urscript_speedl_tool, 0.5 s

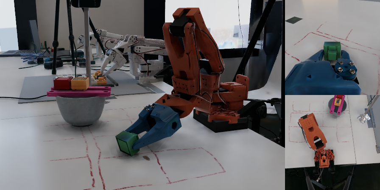R -21 212 504, -69 36 -62, -67 1 75, 30. Camera 233, 0 25 97, 100 0 0

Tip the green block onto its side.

speedl(in_tool([-0.001, -0.010, 0.000, 0.01, 0.03, 0.00]), a=5)
rq_move(161)
